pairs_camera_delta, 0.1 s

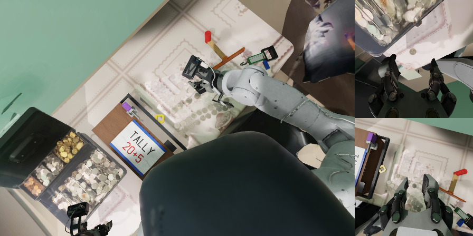R 57 -144 897, -63 -20 75, 45 -88 14, 36. L -290 404 915, 3 4 100, 96 -27 -1, 80. Camera 1054, 0 -16 -99

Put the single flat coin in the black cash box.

R: rotation rx=-0.1 ry=+0.0 rz=+0.0 grip=+1 | L: position x=+1 y=+6 z=+7 rotation rx=-0.4 ry=-0.5 rz=-0.5 grip=+1
